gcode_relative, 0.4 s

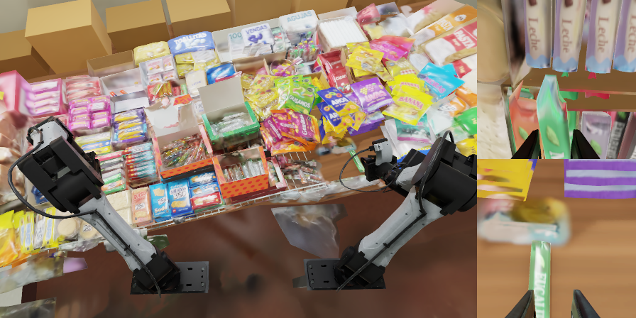R 378 -415 52, 76 16 -64, 26 -96 6, 25. L 299 510 99, -20 -9 -98, 93 29 -22, 22. Camera -44 38 922, 45 1 -89, -2 -100 -2

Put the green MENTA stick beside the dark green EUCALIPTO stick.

T1 G91 G1 X-0.2 Y-0.1 Z-0.5 A-0.1 B0.1 C0.1 S24.7
T2 G91 G1 X0.4 Y0.1 Z0.1 A0.0 B0.0 C0.0 S21.1
